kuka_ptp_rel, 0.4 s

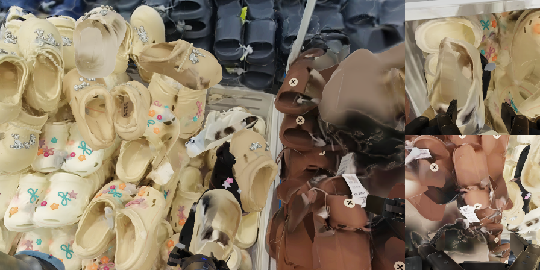R joints 45 -126 111 -94 -71 -40, 373 -366 1354, 46 2 -89, 2 100 3, 88. L joints 5 -93 134 -126 -60 -81, 299 -19 1042, 49 13 -86, 3 98 17, 62. Camera 94 -72 1952, 51 10 -85, 20 -98 0

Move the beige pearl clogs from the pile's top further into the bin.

L: PTP_REL {A1 0.49, A2 1.70, A3 0.21, A4 -1.47, A5 -0.04, A6 0.03}
